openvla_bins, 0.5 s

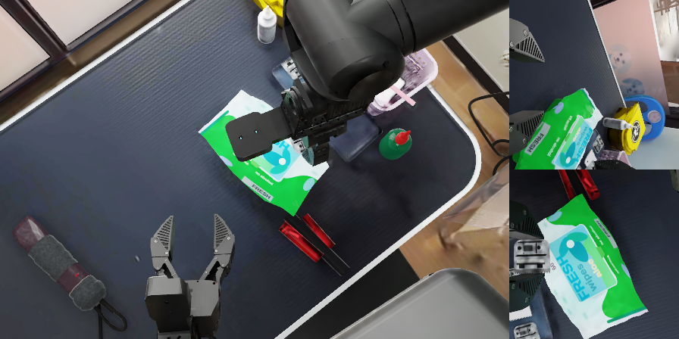R 79 -50 858, 0 18 98, -37 -91 17, 43. L -91 82 823, -3 -70 71, 100 -4 1, 61. Camera 960, 0 -18 -98

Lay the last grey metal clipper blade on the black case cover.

181 116 142 127 123 101 84 129 137 127 128 128 128 147
